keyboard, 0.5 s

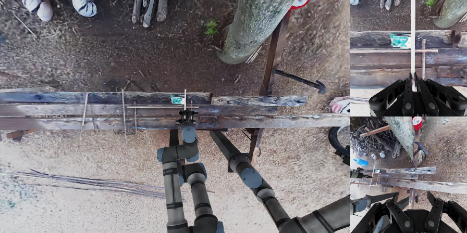R 828 747 -326, -38 87 31, 93 36 12, 87. L 75 1072 -252, 0 100 2, 100 0 0, 11. Camera 1147, 1 98 -21, 100 -1 0

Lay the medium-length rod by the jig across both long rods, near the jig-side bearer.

L> f17 x10
